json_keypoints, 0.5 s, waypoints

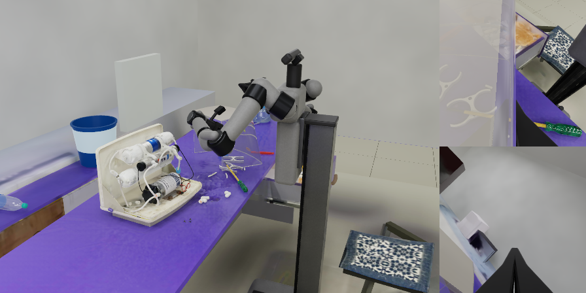R 374 -454 370, 61 68 42, 29 -67 68, 0. L 295 -48 216, -63 -58 -52, -72 69 10, 4. Camera -369 1677 833, 35 -87 -34, -93 -38 0
{"right": {"points": [301.6, -535.5, 320.0, 371.4, -447.3, 363.0, 377.2, -460.8, 376.6]}, "left": {"points": [370.2, 22.2, 277.9, 286.6, -39.8, 216.9, 303.7, -56.1, 214.7]}}

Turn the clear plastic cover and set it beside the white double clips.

{"right": {"points": [342.0, -557.6, 282.8, 410.0, -470.6, 331.1, 417.7, -485.2, 342.3]}, "left": {"points": [361.4, 44.8, 244.9, 278.8, -18.3, 184.1, 292.7, -32.7, 183.4]}}
